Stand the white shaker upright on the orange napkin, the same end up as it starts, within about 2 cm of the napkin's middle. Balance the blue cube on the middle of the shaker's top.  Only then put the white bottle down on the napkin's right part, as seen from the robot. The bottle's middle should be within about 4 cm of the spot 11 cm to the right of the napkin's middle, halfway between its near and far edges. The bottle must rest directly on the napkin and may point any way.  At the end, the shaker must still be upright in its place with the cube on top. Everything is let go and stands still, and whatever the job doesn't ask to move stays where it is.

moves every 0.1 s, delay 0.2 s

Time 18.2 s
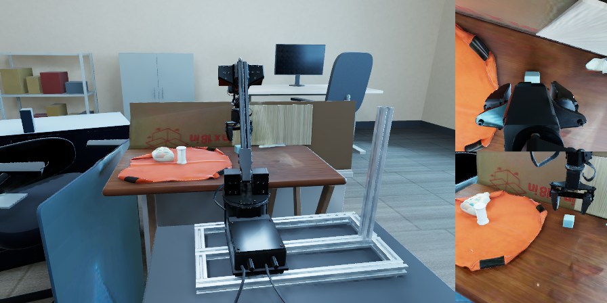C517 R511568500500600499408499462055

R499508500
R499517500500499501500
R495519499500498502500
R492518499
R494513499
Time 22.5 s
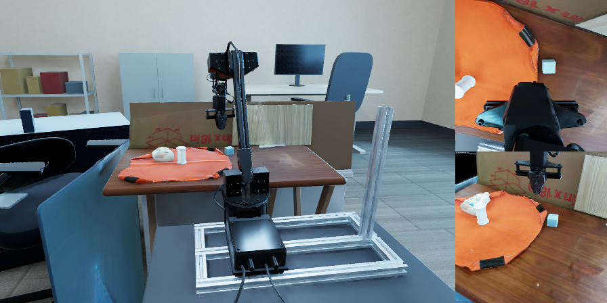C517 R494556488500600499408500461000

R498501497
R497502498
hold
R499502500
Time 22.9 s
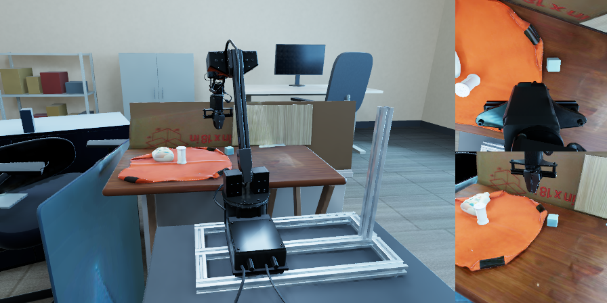C517 R494555488500600500408500460000

R504502503499509500514
R509502505499517500509
R510503506499519500512
R509503506499519500506
R509504506499519500511
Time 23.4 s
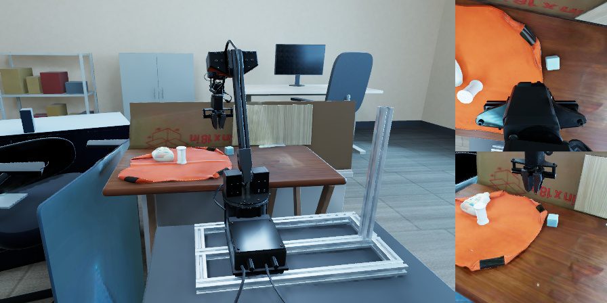C517 R495555489500600500403500477012

R508504506499518500508
R507505506499518500512
R508506505499518500509
R507507506500518500512
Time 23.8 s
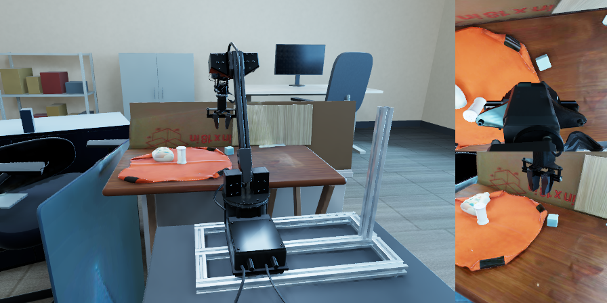C517 R498556491500600500400500505026

R507507508501519500509
R506508507500519500512
R506508506500518500508
R506511504499518500512
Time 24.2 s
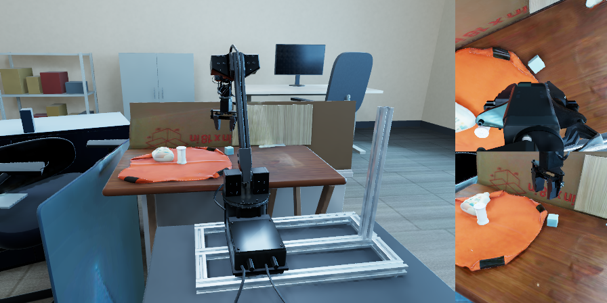C517 R500558492500600499404500529040

R506513502499518500509
R505513502499518500507
R504512502499519500500
R504513502499519500500
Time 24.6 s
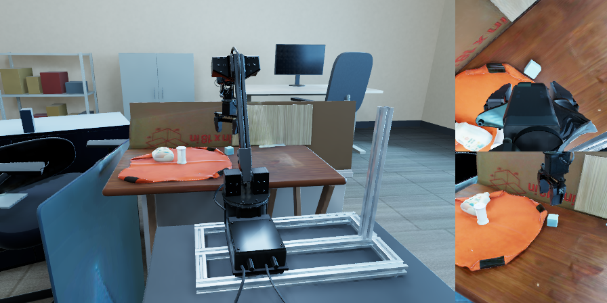C517 R501560494500600500415500553053

R503513501499518500500
R503512501500517500500
R502512500500516500500
R502509500499511500500
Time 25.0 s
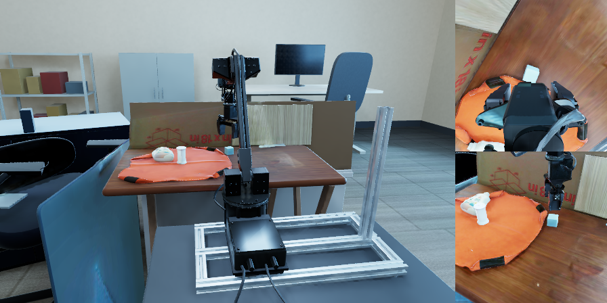C517 R502564495500600500435500576055

R502509500499511500500
R502510500499515500500
R502509500499512500500
R502507500499505500500
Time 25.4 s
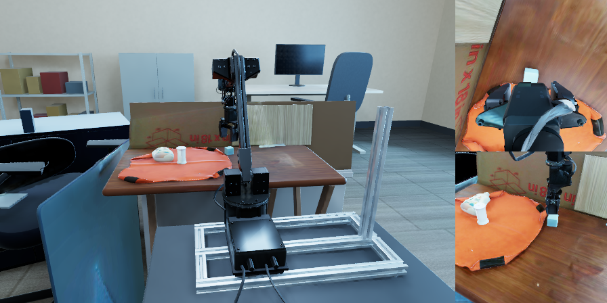C517 R502566495500600500451500587055

R501505501
R501504500
R502504500
R501504500
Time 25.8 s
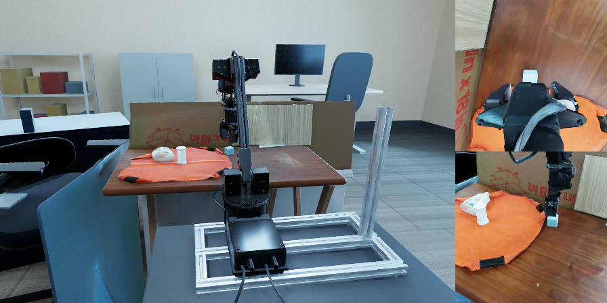C517 R503567495500600499455501589055

R501504500
R501503500
hold
hold
hold
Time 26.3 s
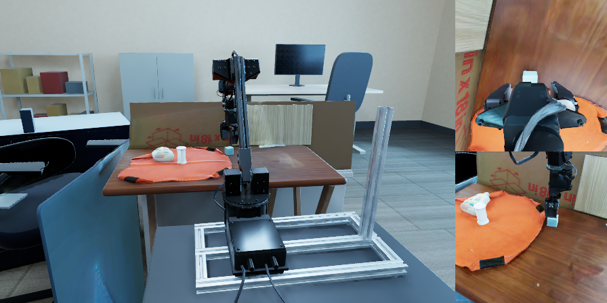C517 R503568495500600499455501589055

hold
R500508500
R500517500
R497519499500499499500
R494517498500498499500
R495511499
R498507499
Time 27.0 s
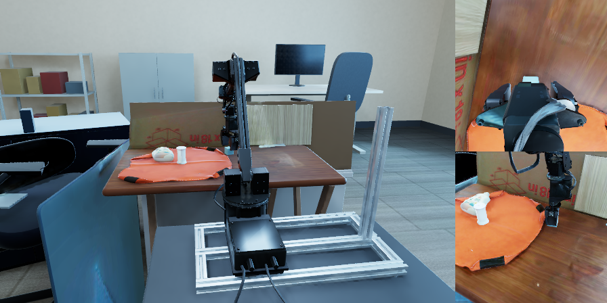C517 R503574495500600500456500590055

R498504500
R498503500
R498501500
hold
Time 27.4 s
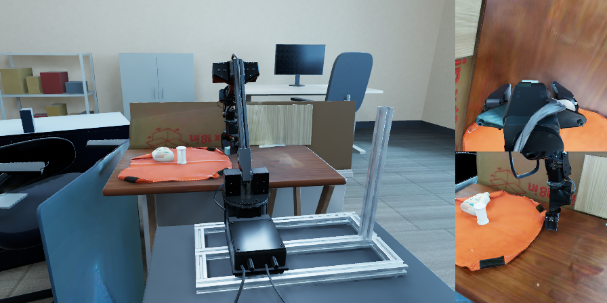C517 R503577495500600500456500590055

hold
hold
R498500500500499500460
R499500500500499500460
R499500500500499500460
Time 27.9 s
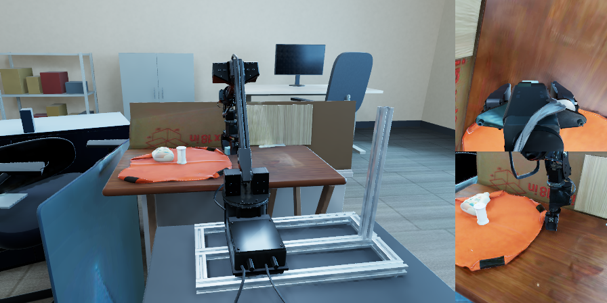C517 R503577495500600500456500590041

R499499500500500500478
R500499500500500500478
R500500500500500500479
R499487501
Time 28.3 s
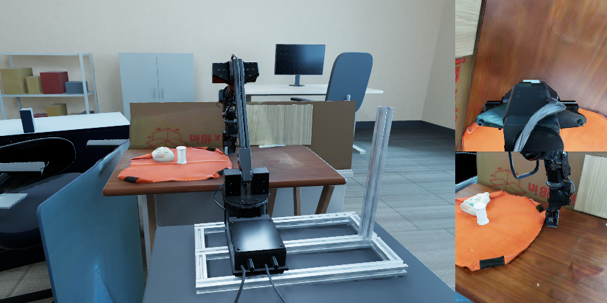C517 R503577495500600500456500590022

R498475501501499501490
R503471502501500500490
R509469503502502498490
R508481502
R503492500
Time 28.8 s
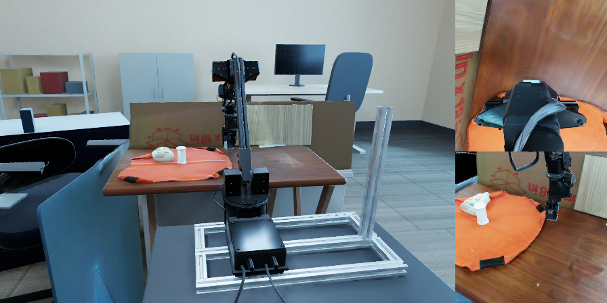C517 R503571495500600499455501589022

R502496500
R502497499
R502496499
R502496500
R502498500
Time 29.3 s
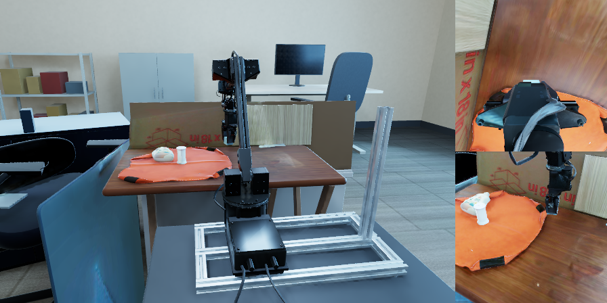C517 R502568495500600500455500589022

R501498500
R501498500
hold
hold
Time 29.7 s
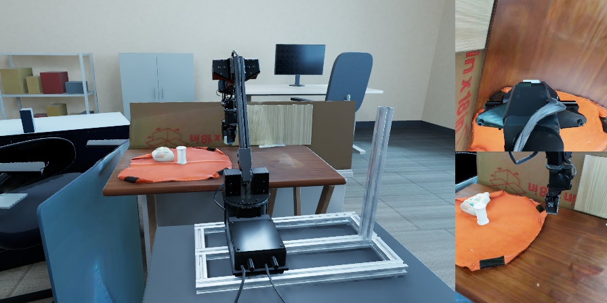C517 R502568495500600500455500589022

hold
R494489497500493500490
R488479494500487500490
R480477488501485500490
R473482481500484500490
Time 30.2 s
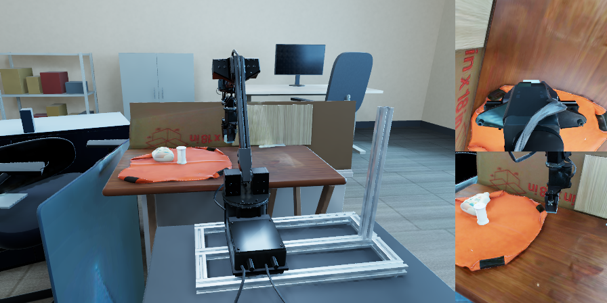C517 R502564494500600499451501587022

R474489481499486500490
R474494481499487500490
R472496480500485500490
R474497482500487500490
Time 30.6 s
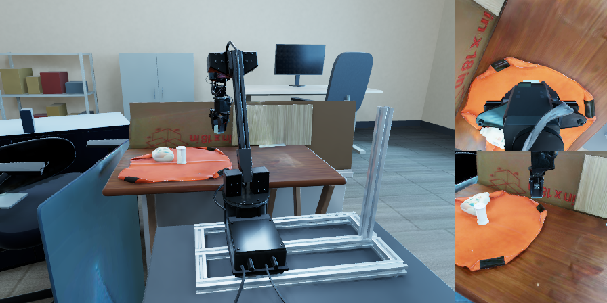C517 R494557489500600501437499578022

R472498482500487501490
R471501480499487502490
R470501479499487502490
R471503480500486501490
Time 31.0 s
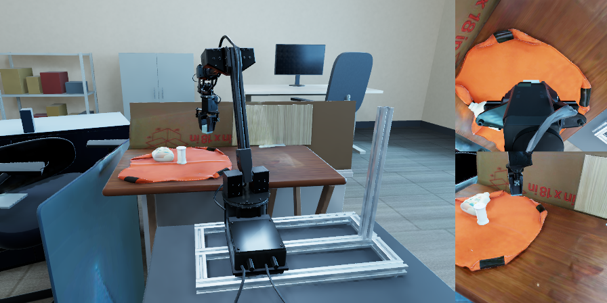C517 R483556480501600500424501564022

R474505482500487501490
R477504484500489501490
R481504487500491501490
R487503492500495501490
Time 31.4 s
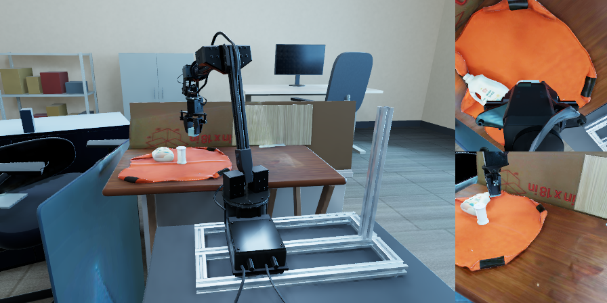C517 R474556474501600500414501551022

R491507494500496501490
R492509495500496501490
R492509494499495501490
R492509495499495501490
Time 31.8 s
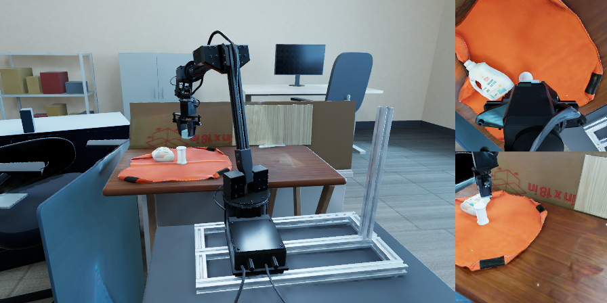C517 R471558471501600500412501547022

R492509495499496501490
R493508495499496500490
R493509495499496500490
R494508496500497501490
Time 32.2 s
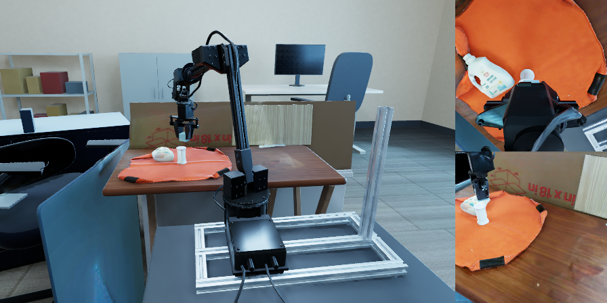C517 R469559470501600500410501543022

R495506498
R497505498
R497504498
R497504498
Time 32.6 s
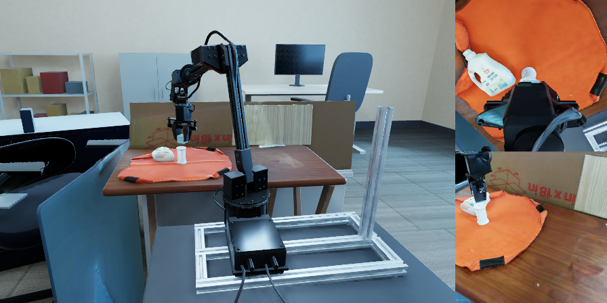C517 R468560470501600501409501541022

R496504498
R497503498
R499502499
hold
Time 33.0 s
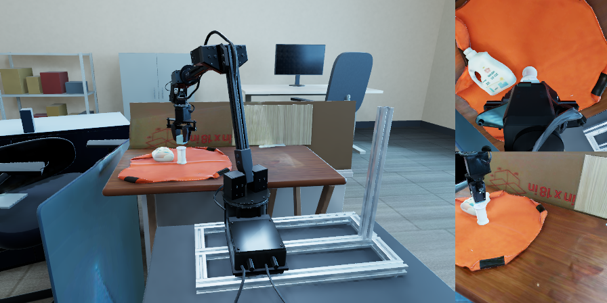C517 R468561469500600501409500540022

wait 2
R499503500
R499504500
R500506499
R500506500
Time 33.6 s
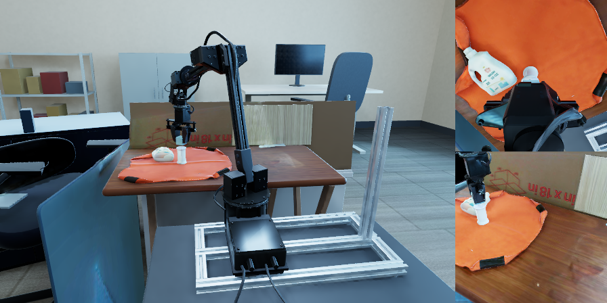C517 R467562469500600500408500540023

R499505500
R499504499
R500502499
hold
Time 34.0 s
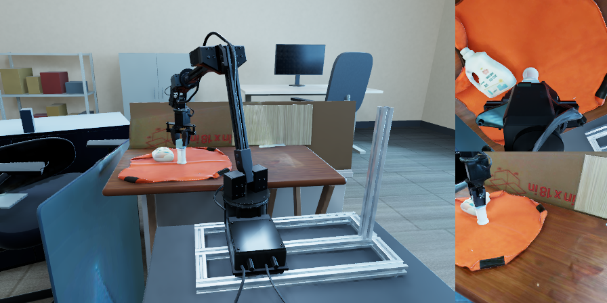C517 R467564469500600500408500540023

R500501500499500500521
R500501500499500500521
R500501500499500499517
hold
